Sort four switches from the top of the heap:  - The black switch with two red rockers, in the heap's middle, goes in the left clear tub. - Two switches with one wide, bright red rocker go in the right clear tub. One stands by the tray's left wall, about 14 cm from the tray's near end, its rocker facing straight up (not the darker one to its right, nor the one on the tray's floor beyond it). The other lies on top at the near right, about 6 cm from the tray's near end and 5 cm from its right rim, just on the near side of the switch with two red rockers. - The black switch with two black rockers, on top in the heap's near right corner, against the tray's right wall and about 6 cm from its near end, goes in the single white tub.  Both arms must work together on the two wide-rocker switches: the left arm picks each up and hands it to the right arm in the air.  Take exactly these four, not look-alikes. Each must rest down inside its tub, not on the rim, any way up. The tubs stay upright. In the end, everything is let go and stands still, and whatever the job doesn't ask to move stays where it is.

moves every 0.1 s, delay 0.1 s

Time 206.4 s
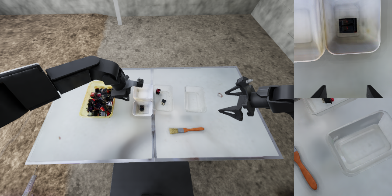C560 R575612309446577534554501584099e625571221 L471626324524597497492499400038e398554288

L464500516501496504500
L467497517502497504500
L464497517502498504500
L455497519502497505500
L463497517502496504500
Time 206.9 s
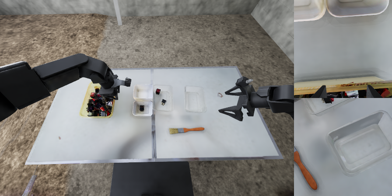C560 R575612309446577534554501584099e625571221 L455628327519598497493498400038e393551286

L466496516502496504500
L464497515501498504500
L455497518502497505500
L463496516502496504500
L466496514501496503500
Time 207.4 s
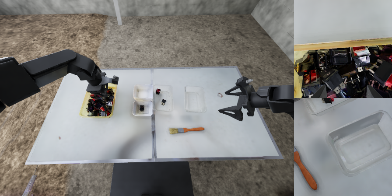C560 R575612309446577534554501584099e625571221 L440629331513599498495498400038e390547284

L463497515501498504500
L455496518502496505500e494494497
L464495514502496504500e494496496
L470499513501495502500
L472504510501498502500
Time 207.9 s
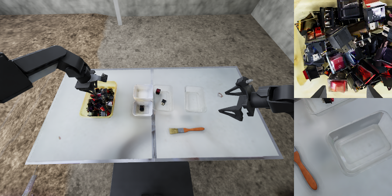C560 R575612309446577534554501584099e625571221 L426630336507600498495499400038e388545283

L473503511501497502500
L478501509501497502500
L486498509501498502500
L493500508
L496504507
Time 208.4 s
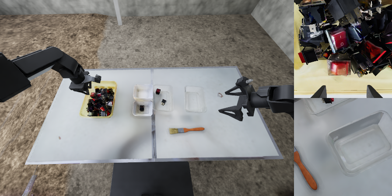C560 R575612309446577534554501584099e625571221 L417633337505600498497498400038e388545283

L498506505
L502507504
L502505504
L500506502
L500507502
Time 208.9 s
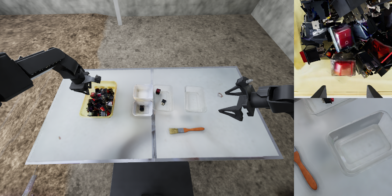C560 R575612309446577534554501584099e625571221 L416635339505600499497499400038e389545284

L500507501
L501506501
L501504501
L501504501
L501503501
